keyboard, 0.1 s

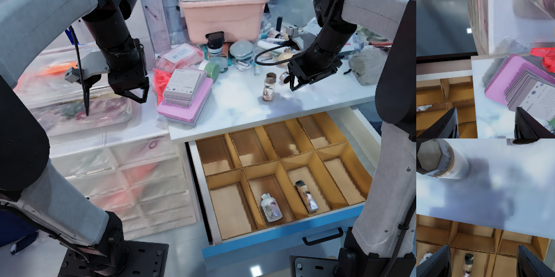R 223 462 512, -12 97 22, 91 2 42, 53. L -165 375 411, 3 99 15, -22 -14 97, 46. Camera 567, -4 80 59, 100 5 0

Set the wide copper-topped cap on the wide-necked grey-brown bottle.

R> d1 f4 w13 i1
